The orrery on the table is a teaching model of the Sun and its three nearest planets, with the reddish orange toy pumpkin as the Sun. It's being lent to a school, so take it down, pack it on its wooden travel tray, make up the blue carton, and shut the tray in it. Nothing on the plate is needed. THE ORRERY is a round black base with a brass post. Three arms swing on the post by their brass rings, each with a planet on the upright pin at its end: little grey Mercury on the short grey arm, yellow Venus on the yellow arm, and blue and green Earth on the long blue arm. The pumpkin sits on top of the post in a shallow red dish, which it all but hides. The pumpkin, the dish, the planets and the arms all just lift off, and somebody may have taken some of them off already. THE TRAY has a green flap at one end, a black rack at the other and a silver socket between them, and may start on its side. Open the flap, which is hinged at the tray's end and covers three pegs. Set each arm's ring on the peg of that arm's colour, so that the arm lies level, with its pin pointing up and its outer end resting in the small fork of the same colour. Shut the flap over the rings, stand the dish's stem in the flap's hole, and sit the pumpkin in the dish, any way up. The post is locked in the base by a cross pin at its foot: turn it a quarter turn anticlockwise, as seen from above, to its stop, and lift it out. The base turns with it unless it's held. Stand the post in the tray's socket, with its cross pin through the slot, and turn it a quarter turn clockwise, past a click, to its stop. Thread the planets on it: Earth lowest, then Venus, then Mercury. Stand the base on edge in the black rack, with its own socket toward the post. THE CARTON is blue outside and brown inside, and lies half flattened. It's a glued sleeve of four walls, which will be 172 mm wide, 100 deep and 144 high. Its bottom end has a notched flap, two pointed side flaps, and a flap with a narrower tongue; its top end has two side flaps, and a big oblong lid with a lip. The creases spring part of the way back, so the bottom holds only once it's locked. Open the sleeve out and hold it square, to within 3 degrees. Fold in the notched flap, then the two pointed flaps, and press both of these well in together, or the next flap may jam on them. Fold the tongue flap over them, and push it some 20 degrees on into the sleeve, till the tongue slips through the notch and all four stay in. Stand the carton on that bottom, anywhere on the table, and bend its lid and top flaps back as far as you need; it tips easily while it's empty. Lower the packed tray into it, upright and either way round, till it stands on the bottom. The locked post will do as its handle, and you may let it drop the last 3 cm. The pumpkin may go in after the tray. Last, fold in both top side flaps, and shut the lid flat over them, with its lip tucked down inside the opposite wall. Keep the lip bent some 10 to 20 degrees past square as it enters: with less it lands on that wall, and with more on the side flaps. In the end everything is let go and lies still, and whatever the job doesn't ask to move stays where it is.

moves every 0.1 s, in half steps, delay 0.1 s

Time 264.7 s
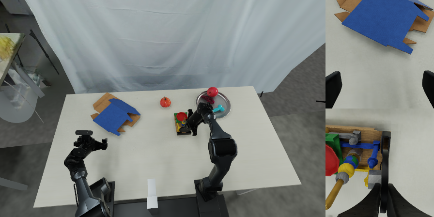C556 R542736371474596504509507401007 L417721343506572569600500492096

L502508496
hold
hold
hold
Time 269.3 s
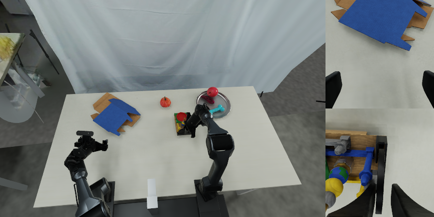C556 R541745370474597498510500400018 L417722343506573568600500491096

R500496504
R500496504
R502498502
R500498502
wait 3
R502478504504502500500
R501456506510502503500
R499428510526500506500
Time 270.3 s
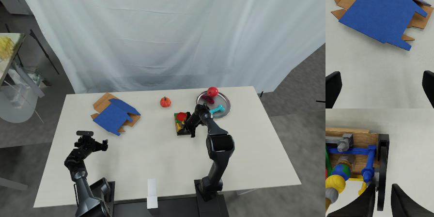C556 R541742371474596501510504401018 L417722343506573568600500491096

R499412512539496508500
R491424529538478499540
R482446547533462491540
R474464560528450480540
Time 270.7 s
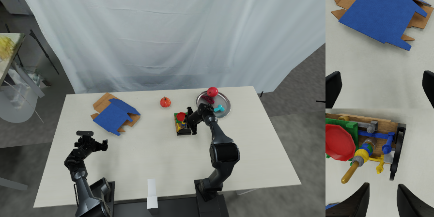C556 R539728376470594518518524405051 L417722343506573568600500491096

R472470564526444474540
R474476564523442472536
R476478562521442470520
R476482564519442470506
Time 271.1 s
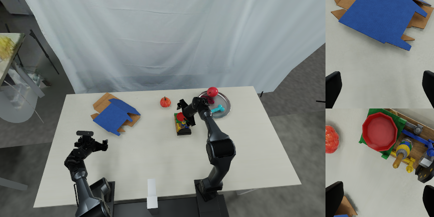C556 R533723386475593525549535420099 L417722343506573568600500491096

R476486564519442470500
R474494566521442470500
R474502564521442470500
R474516566523444470500
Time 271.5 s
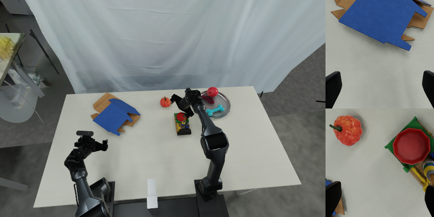C556 R528720397479593530576534444099 L417722343506573568600500491096

R476524566523444470500
R476540570525444470500
R473548576525442470500
R471556578527442470500
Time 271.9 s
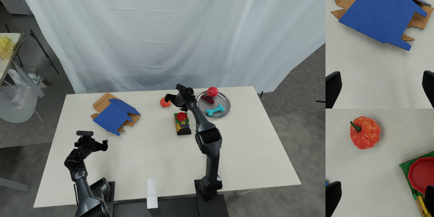C556 R523726407483592534593527475099 L417722343506573568600500491096

R471560578527442470500
R469558577529442472500
R469558577529442472500
R471552572526446474500
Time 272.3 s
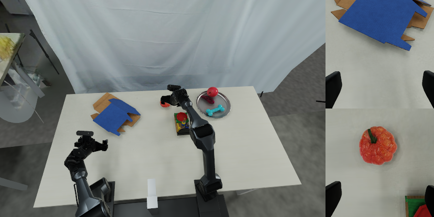C556 R518737418483590541598515509099 L417722343506573568600500491096

R474546564524452476500
R482532549518464482500
R487522537515474485500
R494510524511486491500
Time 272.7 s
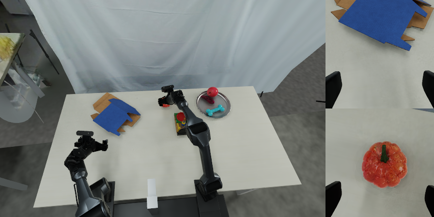C556 R515744425482588545595504531099 L417722343506573568600500491096

R499502516507492495500
R501498512504496496500
R501498510
R503500506
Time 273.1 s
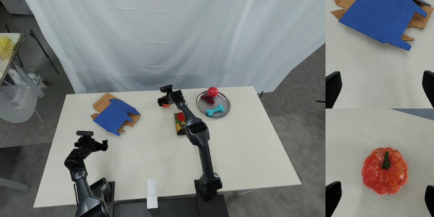C556 R514744427481587546594502534099 L417722343506573568600500491096

R504502504
R504504504
R504502504
hold
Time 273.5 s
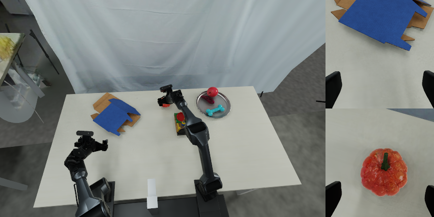C556 R515744427482587547594501535099 L417722343506573568600500491096

hold
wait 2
R497524512
R494542520
R494544520
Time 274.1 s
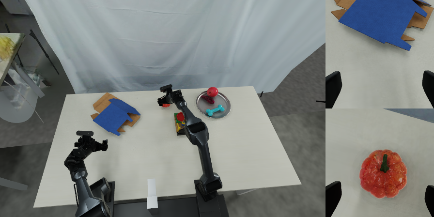C556 R514747429482587547594501535099 L417722343506573568600500491096

R494542520
R494532520
R494526522
R494524518
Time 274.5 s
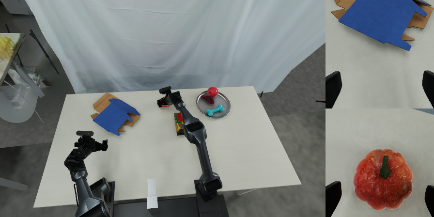C556 R514754431482587546594501535099 L417722343506573568600500491096

R497518514
R497514512
R497510512
R497512514
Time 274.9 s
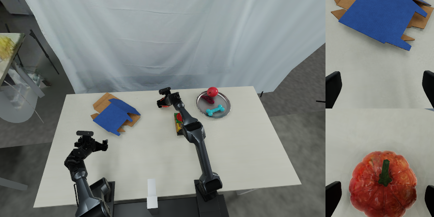C556 R513757433482587546594501535099 L417722343506573568600500491096

R497512514
R497514512
R497508508
R500504504
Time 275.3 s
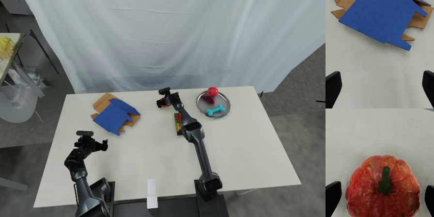C556 R513760434482587546594501535099 L417722343506573568600500491096

R500500502502500500495
R500498502502500500495
R500498502502500500494
R500498500500500500494
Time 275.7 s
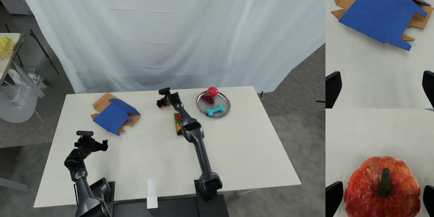C556 R513760435482587547594500535094 L417722343506573568600500491096

R500500500500500500494
R500500500500500500494
R500498500500500500494
R500500500500500500494
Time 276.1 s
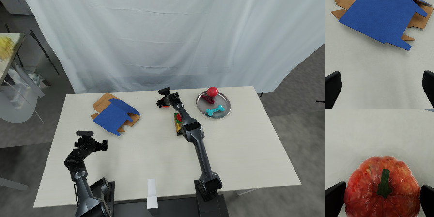C556 R513760435482587547594500535085 L417722343506573568600500491096

R500500500500500500494
R500500500500500500494
R500500500500500500494
R500500500500500500495
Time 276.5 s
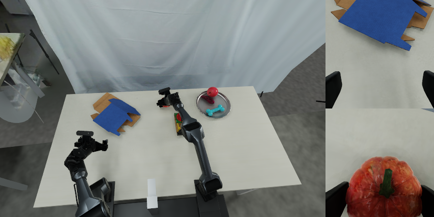C556 R513760435482587547594500535080 L417722343506573568600500491096

R500500500500500500495
R500500500500500500507
hold
hold
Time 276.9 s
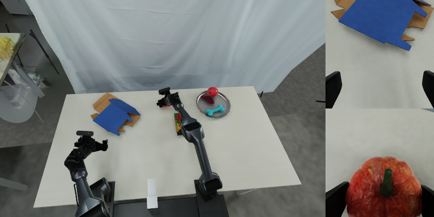C556 R513760435482587547594500535080 L417722343506573568600500491096

hold
R500476498504500502500
R500452498506500503500
R516434483504506502500
R529424469500510502500
